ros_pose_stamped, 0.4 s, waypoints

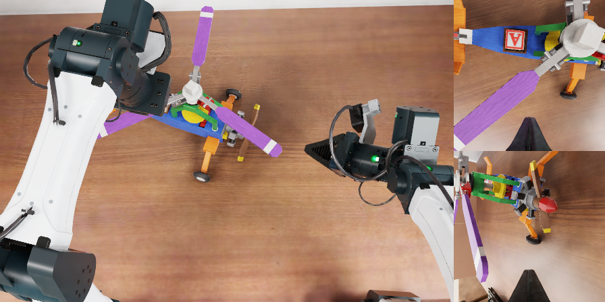R 301 -140 173, 42 76 -49, 0 -54 -84, 0. L 369 150 255, 27 -7 -96, -26 -97 0, 0. Camera 24 20 904, 36 0 -93, -3 -100 -1
right_pose: {position: {x: 0.3013, y: -0.1402, z: 0.1729}, orientation: {x: -0.858, y: 0.104, z: -0.188, w: 0.467}}
right_gripper: {position: 0.0000}
left_pose: {position: {x: 0.3686, y: 0.1497, z: 0.2554}, orientation: {x: 0.981, y: -0.129, z: 0.141, w: 0.018}}
left_gripper: {position: 0.0000}

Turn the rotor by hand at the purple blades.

right_pose: {position: {x: 0.3014, y: -0.1407, z: 0.1730}, orientation: {x: -0.859, y: 0.103, z: -0.187, w: 0.466}}
left_pose: {position: {x: 0.3987, y: 0.1668, z: 0.2361}, orientation: {x: 0.986, y: -0.100, z: 0.131, w: 0.013}}
